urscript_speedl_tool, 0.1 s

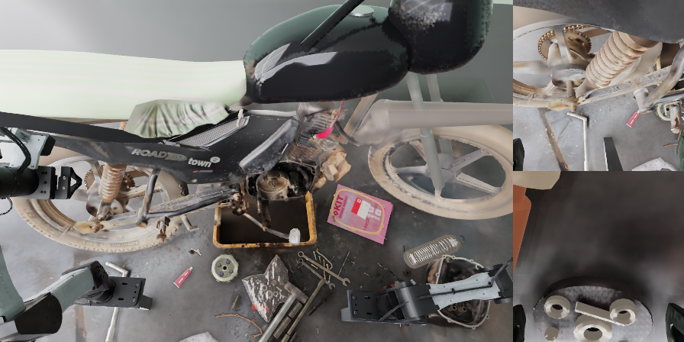R 573 1308 107, -1 100 0, 65 1 -76, 91. L -442 619 311, 3 88 48, 100 -1 -6, 98. Camera 1325, 2 88 48, 100 -2 0

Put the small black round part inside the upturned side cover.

speedl(in_tool([0.007, 0.005, 0.001, -0.02, 0.04, 0.25]), a=5) # right
rq_move(18) # right
speedl(in_tool([0.000, 0.000, 0.000, 0.00, 0.00, 0.00]), a=5) # left
rq_move(0) # left
